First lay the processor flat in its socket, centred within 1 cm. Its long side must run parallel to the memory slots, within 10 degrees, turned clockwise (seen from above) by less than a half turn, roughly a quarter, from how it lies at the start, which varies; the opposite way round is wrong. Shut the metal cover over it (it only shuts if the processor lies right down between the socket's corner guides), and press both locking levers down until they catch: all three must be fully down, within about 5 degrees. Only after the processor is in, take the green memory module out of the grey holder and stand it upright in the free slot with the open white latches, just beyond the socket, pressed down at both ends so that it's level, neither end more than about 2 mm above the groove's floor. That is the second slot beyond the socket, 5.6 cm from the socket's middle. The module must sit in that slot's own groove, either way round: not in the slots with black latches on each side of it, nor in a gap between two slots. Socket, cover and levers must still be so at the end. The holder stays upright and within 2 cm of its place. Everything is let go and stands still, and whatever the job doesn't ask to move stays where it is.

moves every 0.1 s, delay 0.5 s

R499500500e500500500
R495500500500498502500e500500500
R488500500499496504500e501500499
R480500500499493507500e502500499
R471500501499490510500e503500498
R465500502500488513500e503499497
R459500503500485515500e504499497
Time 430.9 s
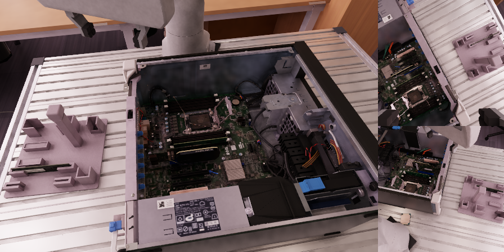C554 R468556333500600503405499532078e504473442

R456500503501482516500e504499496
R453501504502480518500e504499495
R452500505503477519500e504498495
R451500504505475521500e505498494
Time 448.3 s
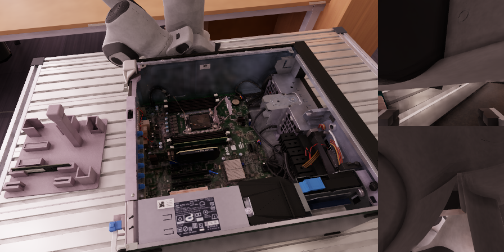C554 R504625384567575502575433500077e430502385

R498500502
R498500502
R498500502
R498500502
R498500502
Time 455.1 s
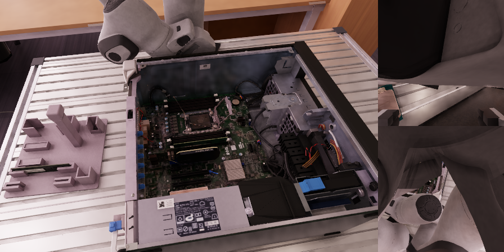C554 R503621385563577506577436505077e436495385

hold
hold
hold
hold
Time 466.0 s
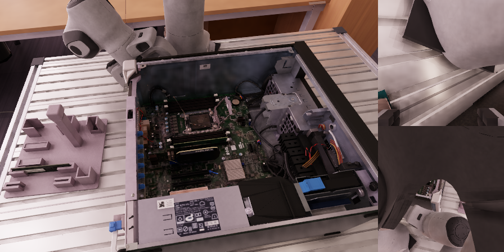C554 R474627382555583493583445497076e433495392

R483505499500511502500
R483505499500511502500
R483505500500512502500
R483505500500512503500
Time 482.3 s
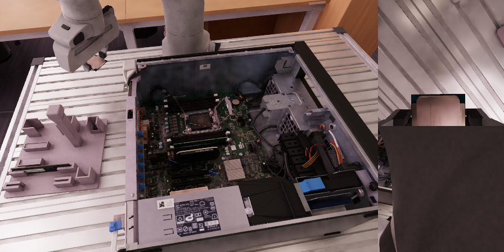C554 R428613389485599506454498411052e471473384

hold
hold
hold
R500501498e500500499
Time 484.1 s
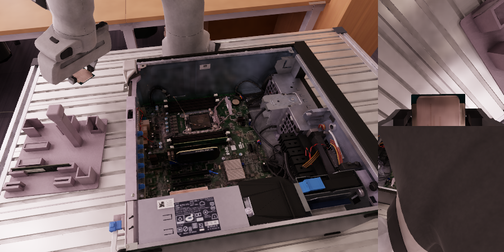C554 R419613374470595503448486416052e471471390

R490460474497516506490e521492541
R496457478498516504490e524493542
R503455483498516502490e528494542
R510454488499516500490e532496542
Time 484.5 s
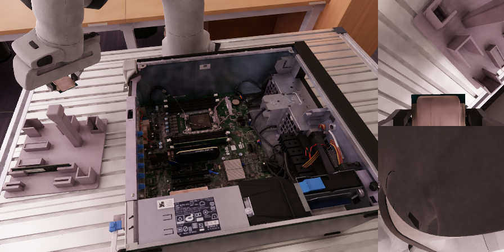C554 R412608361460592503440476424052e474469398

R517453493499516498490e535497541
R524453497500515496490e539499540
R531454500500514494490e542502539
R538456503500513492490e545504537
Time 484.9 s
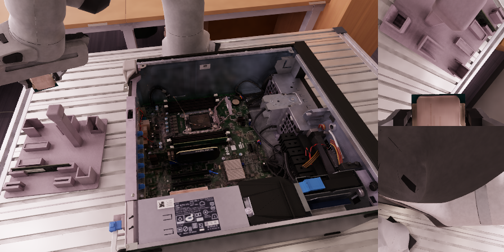C554 R409596353455589510430471435052e480467407

R544459505500512490490e547506535
R550463506500511489490e549509532
R555467507500510488490e551512529
R560471507500508487490e552514527
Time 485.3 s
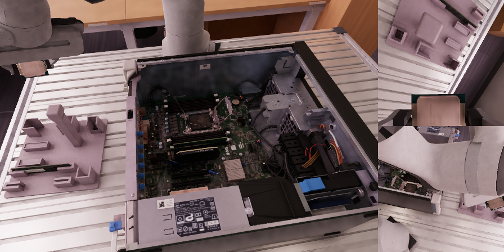C554 R414582351459589519419475447052e489466417

R563474507500507487490e553517524
R565478507500506486490e553520521
R566482506499505486490e553522518
R565486505499503486490e552524515
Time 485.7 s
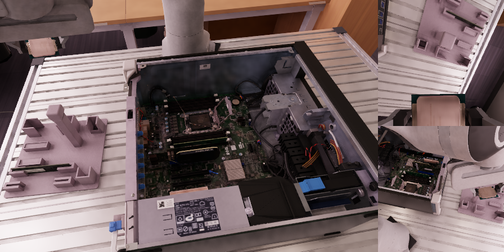C554 R428571353473593526411486457052e503468426

R564490504498502486490e550526513
R562493503498501487490e548527510
R559496502498501487490e546528508
R555499501498501488490e543528505
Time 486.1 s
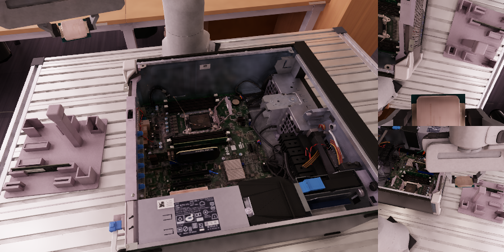C554 R448564355489595531407501464052e517473431

R551501500498500489490e540528503
R546502499497500490490e537527502
R541503498497500490490e533526501
R536503497497500491490e529524501
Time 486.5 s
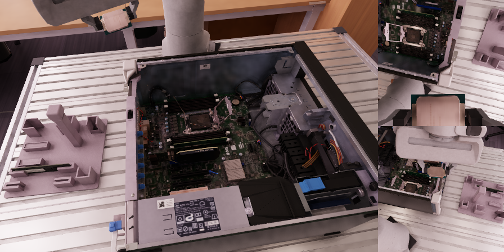C554 R467562356505594533407516466052e530479433

R530504497496499493490e525522500
R525503496496499494490e521519500
R519503496496500495490e517516501
R514501496497500497490e512512501
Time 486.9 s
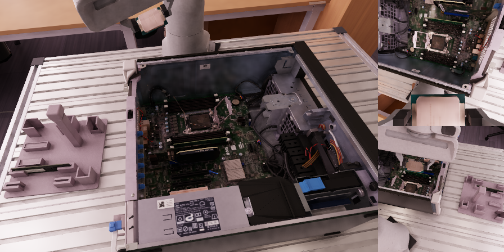C554 R483562357516593534410528466052e541486434

R508500496497500498490e508509501
R505499496496500498490
R504499496496500498490
R504499496496500499490
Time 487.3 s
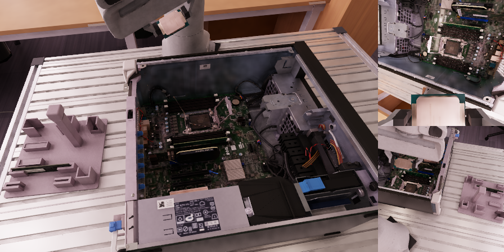C554 R491564357522591534412534466052e546490433

R504499496496500499490
R503499497
R501499498
hold
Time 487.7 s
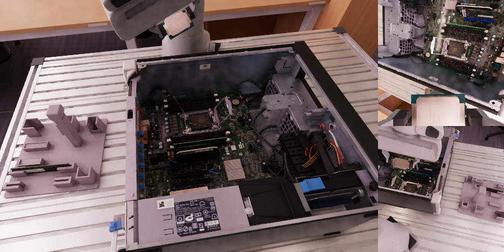C554 R492564357523591534413535466052e548492433

hold
hold
hold
hold
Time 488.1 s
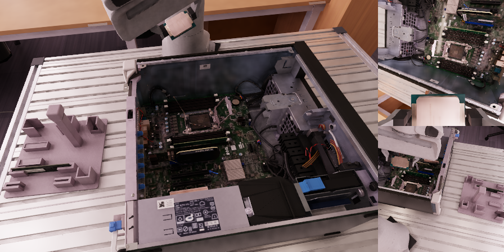C554 R493564356524592532413534465052e549492433

R504512497500503502490
R508523495499506504490
R513543491498511509490
R516557489497514513490
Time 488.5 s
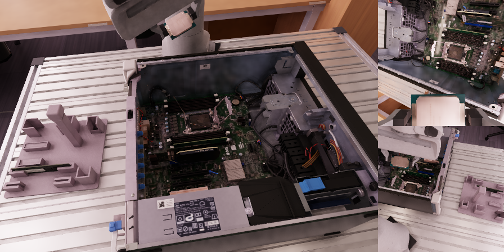C554 R493564356523592531413534465052e550493434

R518566490497516516490
R519568491497516517490
R517565493495514515490e507513509
R516561494493511511490e504506503
R513554496495507507490
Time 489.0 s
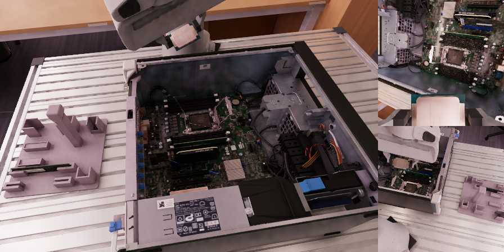C554 R496574353523594526409530471052e551495434

R510548498497504504490
R511541498498502500490
R512536497497502497490
R512530497497501496490
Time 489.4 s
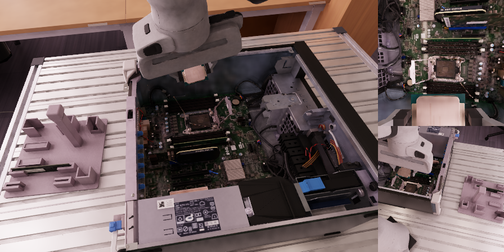C554 R501594350513598518403516484052e555499434

R511525498497500495490e492480475
R511519498498499496490e493484480
R511514498498499496490
R511510497498499497490
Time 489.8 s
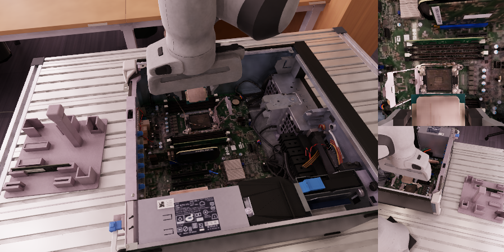C554 R501607349507599512401509487052e557501431

R512507497499499497490
R512505498
R512504498500498497490
R512503498500498497490
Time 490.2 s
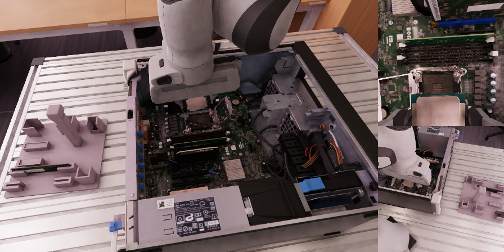C554 R501613349509599508401510487052e557500426

R512503498
R512503498
R512503498
R510502498
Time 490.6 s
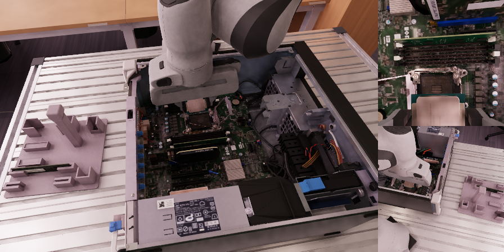C554 R501614349509599507401510487052e558500425

R507502499
R503501500
hold
R498500500
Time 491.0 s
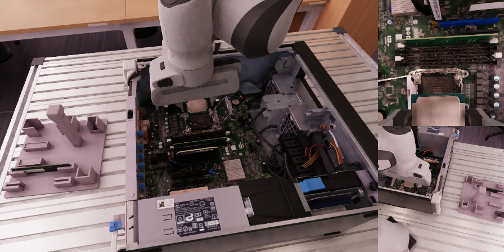C554 R503615349510599507402511486052e557498425

R497499499
R497499499
R498499499
R498499499
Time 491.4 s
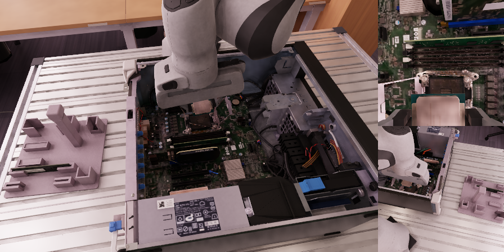C554 R505615349512599508402513486052e555496423

hold
hold
hold
hold
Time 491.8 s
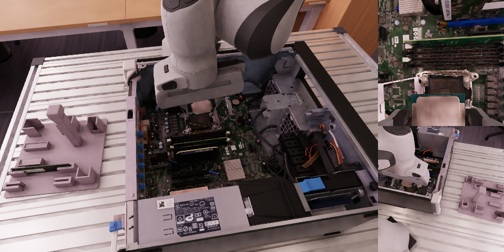C554 R505615349512599507402513486052e555496423

R499507500499500501490
R500515500497500501490
R501522500496500500490
R501525500496500500490
R501521499497500499490
R501516498
R500511497
R500509496
R500507497
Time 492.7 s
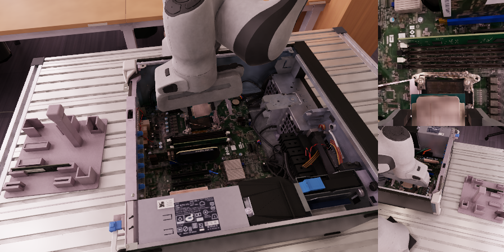C554 R505621349512599504402512485052e557498420

R500506497
R500504497
R500503497e499498494
R500502498e498497495
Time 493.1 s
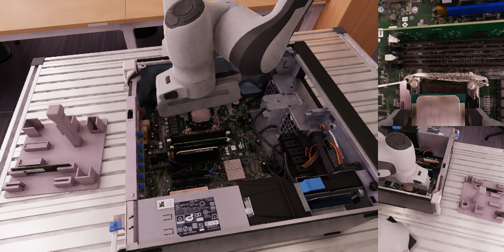C554 R505625349513599504402513485052e559500415

R500501498
R501501498
R502500499
R502500499
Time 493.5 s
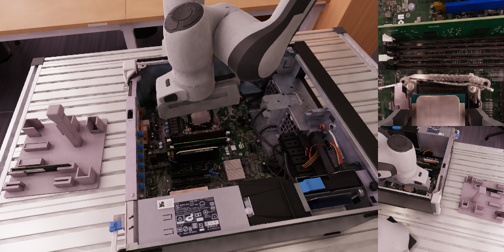C554 R505627349512599504402513485052e560501413

R502500500
R502500501
R502500501
R502500501
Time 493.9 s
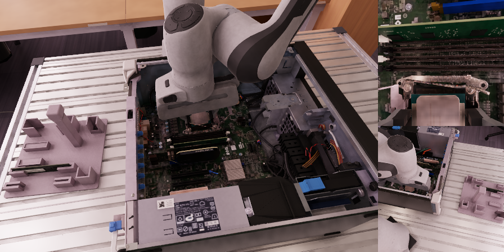C554 R504627348512599503402512485052e560501413

R502500501
R502500501
hold
hold
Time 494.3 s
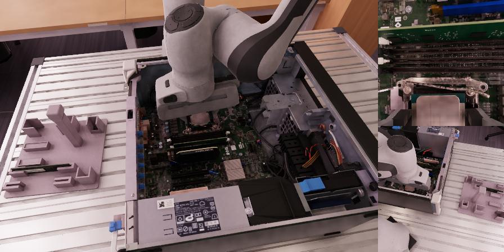C554 R504627348512599502402512485052e560501413

hold
hold
hold
hold
R499500501500500501514
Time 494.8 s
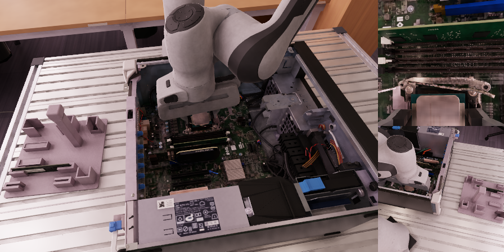C554 R505627348513599503402513485052e560500412

R499500501500500501505
hold
hold
hold
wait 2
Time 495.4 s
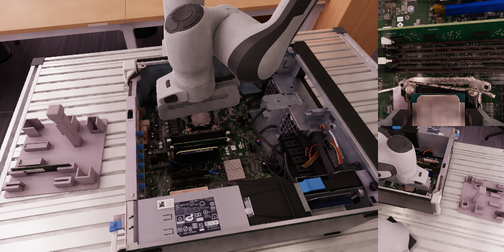C554 R505627348513599503402513485059e559500412

hold
hold
hold
hold
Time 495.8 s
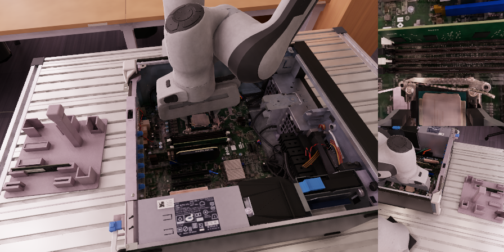C554 R505627349512599503402513485055e559499412

hold
R501497500
R501496500
R502492500
R503490500
R503483500
R503477502
R505468503506500506515
R508462506512500511515e477484547
R517465507512500512514e480491551
R523470508511500510506
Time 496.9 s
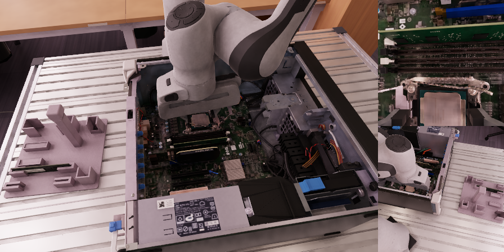C554 R505625348512599501402512485055e558499416

R527482508507500506505
R527489506505500504500
R519498502503500503500
R512504499502500503500e509513506
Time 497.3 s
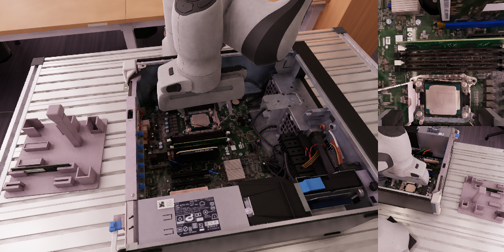C554 R506615348503600508401504485070e554496426

R504509498502500503500e514513496
R501512496502501503500
R499511494
R499509492
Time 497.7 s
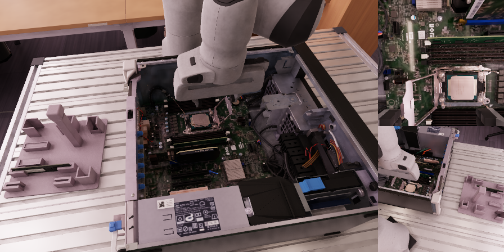C554 R515612351500599512401502485073e550495435

R500506491
R500504491
R501502491
R501500491
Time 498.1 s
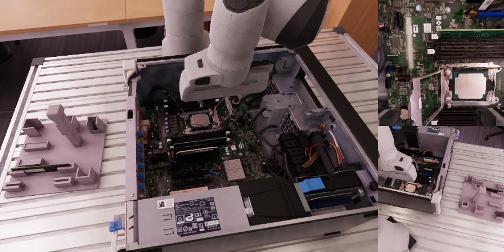C554 R516616352497599515401500484073e551496436

R501500492
R500500492
R500500492
R500499493
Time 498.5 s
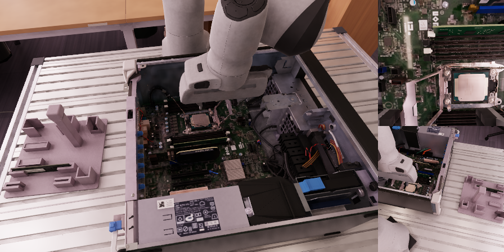C554 R516617352497599515401499486073e553497434

R500499494
R500500497
hold
R500500502
R501500502
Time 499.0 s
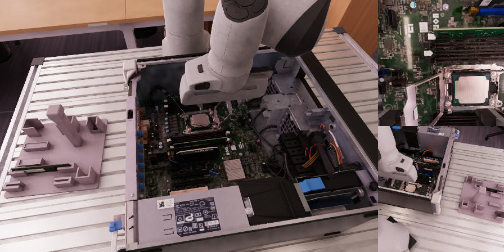C554 R516617351497599515401499486073e553497433

hold
hold
hold
R494498500
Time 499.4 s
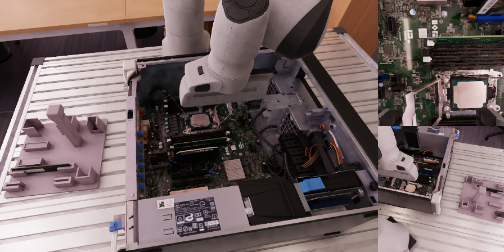C554 R516617350497599514401499486073e554498432

R487496499502500501500
R480494498503500502500
R474492498505500503500
R471491498506500503500
